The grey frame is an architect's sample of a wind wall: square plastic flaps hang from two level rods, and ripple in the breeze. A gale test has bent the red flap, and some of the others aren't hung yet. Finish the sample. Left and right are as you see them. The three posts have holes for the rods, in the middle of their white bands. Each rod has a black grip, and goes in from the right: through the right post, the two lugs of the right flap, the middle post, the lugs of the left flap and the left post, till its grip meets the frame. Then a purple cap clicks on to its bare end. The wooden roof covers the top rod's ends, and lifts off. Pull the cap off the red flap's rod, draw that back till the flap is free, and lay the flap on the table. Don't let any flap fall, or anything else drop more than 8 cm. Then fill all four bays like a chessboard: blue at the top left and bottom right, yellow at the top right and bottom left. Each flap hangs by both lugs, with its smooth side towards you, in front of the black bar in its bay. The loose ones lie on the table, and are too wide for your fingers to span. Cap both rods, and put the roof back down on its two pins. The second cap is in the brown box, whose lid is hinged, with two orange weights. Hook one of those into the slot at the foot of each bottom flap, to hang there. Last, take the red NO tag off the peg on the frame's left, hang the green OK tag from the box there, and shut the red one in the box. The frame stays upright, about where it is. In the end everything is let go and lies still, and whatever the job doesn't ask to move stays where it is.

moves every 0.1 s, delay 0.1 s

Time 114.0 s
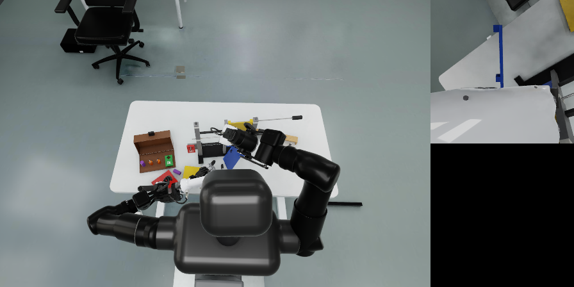C562 R521723364530595488422532554003e567643305 L503717342563517576577468444032e396724288

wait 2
L504501502
L507502505500499500500
L509501505
L508500505500499500500
L507500505e508512500
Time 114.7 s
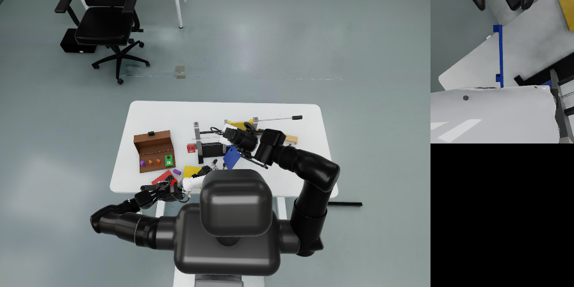C562 R521722364530595488422532554003e567643305 L506718344561518577578469445032e398726289

L505500502e506511497
L505502501499500500500
L505502502
L505500504
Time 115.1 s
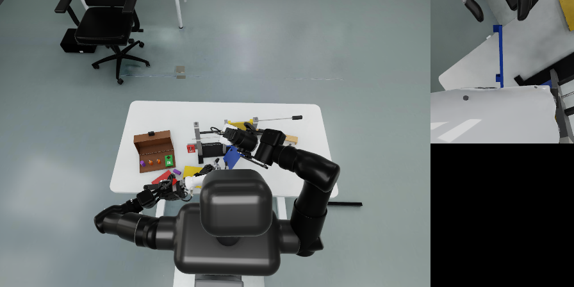C562 R521722364530595488422532554003e567643305 L507719345561518577578469446032e400729289

L505500503499499500500
L504500503
L504499501
L504500502
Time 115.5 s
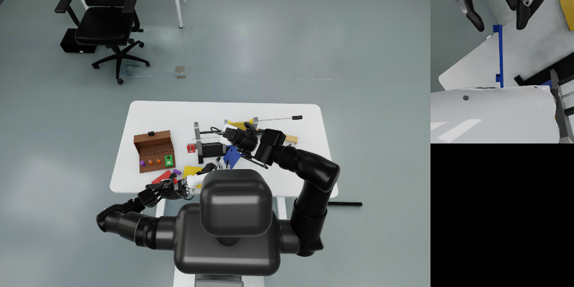C562 R521722364530595488422532554003e567643305 L509719347560519578579469447032e401730291

L504501502
L504501502
L504501503
L503501503
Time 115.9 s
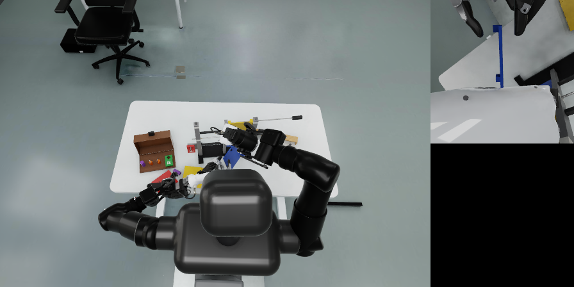C562 R521722364530595488422532554003e567643305 L510719348560519578579469447032e402731292

L503500503
L504500502
L504501502e505506500
L503501502
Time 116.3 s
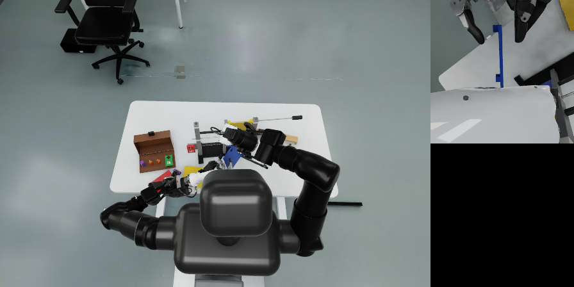C562 R521722364530595488422532554003e567643305 L511719349560519578579469447032e403732293

L502501501500500499465
L501500500500500500465
L500500499500500500491
hold
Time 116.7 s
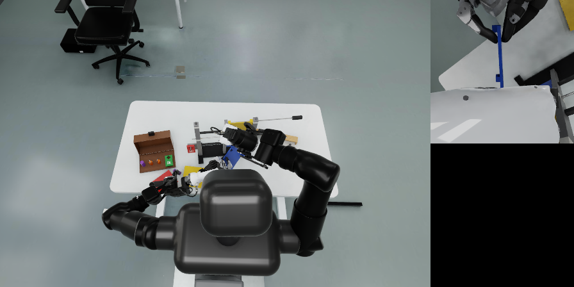C562 R521722364530595488422532554003e567643305 L511720350560519578579469447002e404733293

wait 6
R501500500500500500537
R501500500500500500537
R500500500500500500523
R500500499499500500505
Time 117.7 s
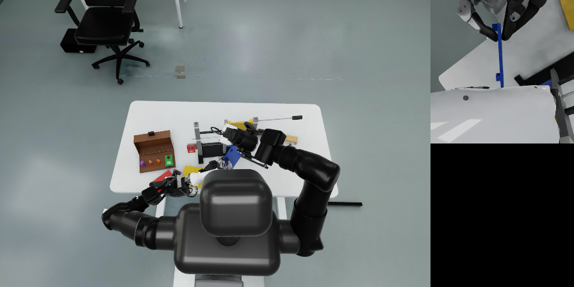C562 R521722364530595488422532554030e567643305 L511720350560519578579469447002e404733293

hold
hold
hold
R494484502
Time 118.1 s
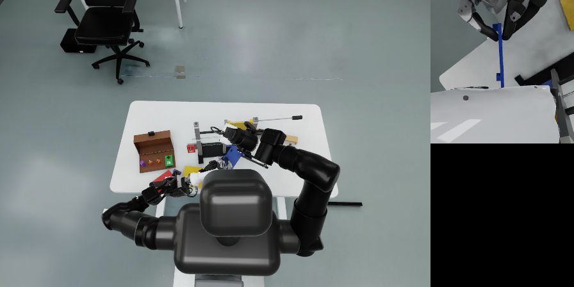C562 R521722364530594488422532554031e566643305 L511720350560519578579469447002e404733293

R488467504
R489473505
R495491502
hold
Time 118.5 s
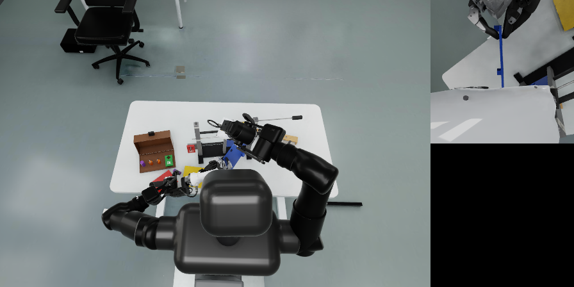C562 R518714366530595487422532554031e565642304 L511720350560519578579469447002e404733293

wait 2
R500498502500501503500e504501502
R503495512497505510500e515506509
R512490527494511519500e529514518
R528488543492518527500e542522524
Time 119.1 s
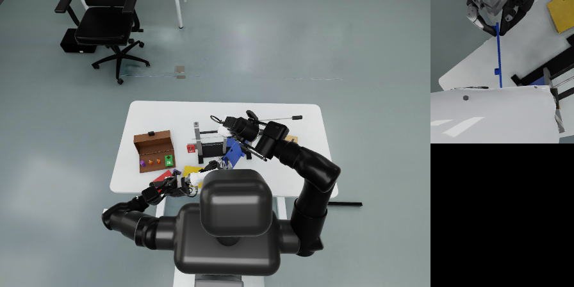C562 R519712369521596484422526557031e569644306 L511720350560519578579469447002e404733293

R550490554491525531500e552530524
R575496559491530533500e557538520
R600506557492534532500e559542512
R620517547493536528500e556543503
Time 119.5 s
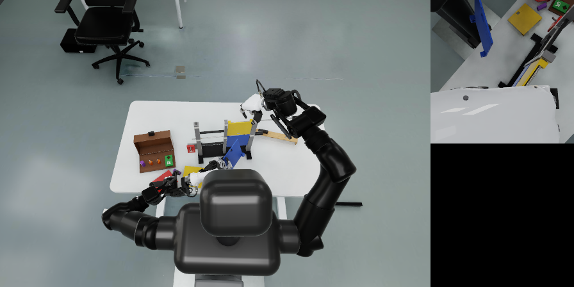C562 R540708390472592474440504580031e588656314 L511720350560519578579469447002e404733293

R627524531494535522500e550541495
R621527514496532517500e541535489
R599524502497526512500e531525487
R563516497498516506500e518515491
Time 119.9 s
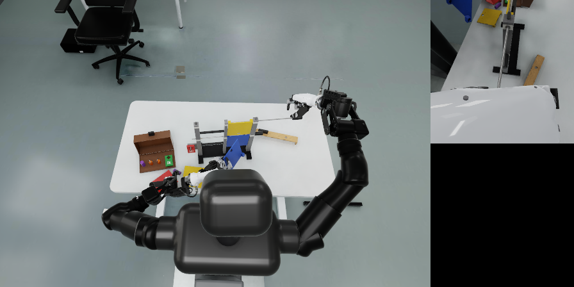C562 R586716402438578489481498598031e606670313 L511720350560519578579469447002e404733293

R525506498499506503500e507506496
R505501499
hold
hold
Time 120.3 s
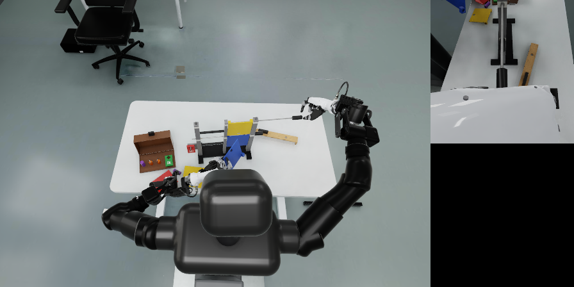C562 R597719402434575495491499600031e610673311 L511720350560519578579469447002e404733293

hold
R496505499
R493508499
R492508499
R495505500
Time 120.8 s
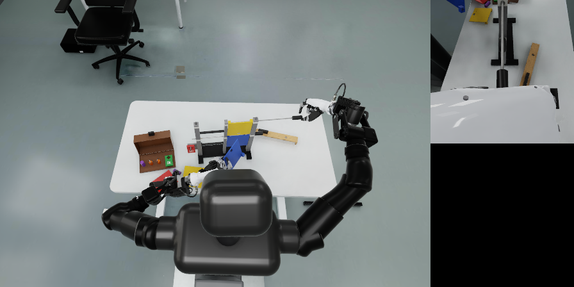C562 R595721401434575494490499600031e611673311 L511720350560519578579469447002e404733293

R496505500
R496505500
R495505499
R495505499
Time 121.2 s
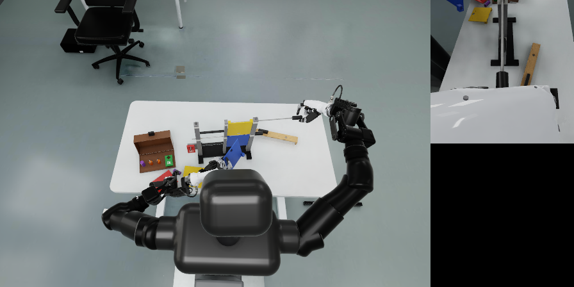C562 R594723401434575494490499600031e611674310 L511720350560519578579469447002e404733293

R497503500
R499501500501500500466
R499499501501500500466
R500499500500500500488
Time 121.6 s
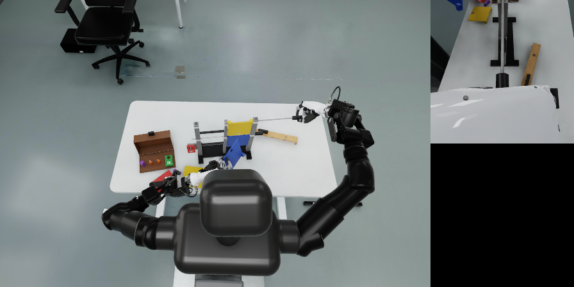C562 R593725401434575495490499600017e612674310 L511720350560519578579469447002e404733293

R500499500500500500488
R499499501500500500488
hold
hold
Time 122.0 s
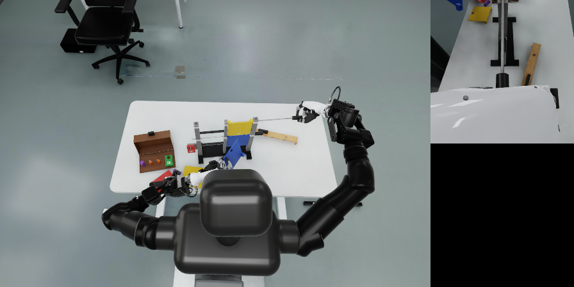C562 R593725401434575494491499600017e612674310 L511720350560519578579469447002e404733293

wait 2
L501500499501500501500e500500501
L503501497504501503500e499497504
L506503495509502507500e498493508
L507505494513502511500e496489511
L507507493517503514500e495485514
